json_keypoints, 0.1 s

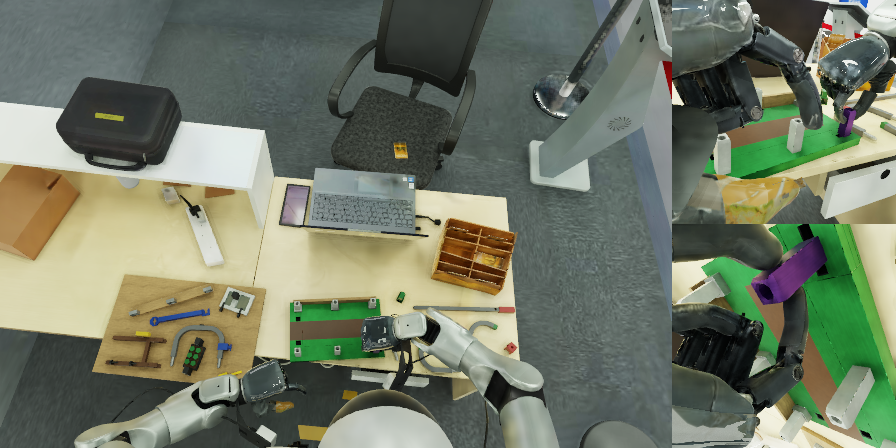R 346 -70 49, 5 0 -100, -12 99 0, 15, tips 29 114 123, 18 136 133, 2 107 74, -19 110 78, -39 109 74. L 194 133 133, -12 -64 -76, -66 62 -43, 36, tips 55 -109 117, 59 -152 130, 28 -105 68, 7 -114 72, -12 -119 68. Camera 74 43 1320, 46 1 -89, 5 -100 1
{"right": {"points": [340.5, -70.9, 169.3, 348.6, -87.9, 49.5, 344.3, -53.1, 49.4], "thumb": [28.8, 113.8, 122.8], "index": [18.0, 135.7, 132.7], "middle": [2.0, 107.1, 74.0], "ring": [-19.5, 110.0, 77.7], "little": [-39.5, 108.6, 74.2]}, "left": {"points": [207.7, 209.9, 224.0, 175.3, 150.0, 121.3, 212.4, 115.3, 145.2], "thumb": [55.3, -109.0, 116.8], "index": [59.5, -152.0, 129.5], "middle": [28.4, -105.2, 67.6], "ring": [7.3, -114.3, 72.0], "little": [-12.4, -119.5, 68.1]}}

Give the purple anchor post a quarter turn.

{"right": {"points": [340.2, -69.9, 168.3, 349.5, -96.3, 48.8, 343.1, -44.6, 48.2], "thumb": [27.4, 109.8, 125.4], "index": [18.1, 141.9, 134.9]}, "left": {"points": [207.6, 209.7, 224.0, 173.9, 151.2, 120.3, 213.7, 113.9, 145.9], "thumb": [55.3, -109.6, 116.4]}}
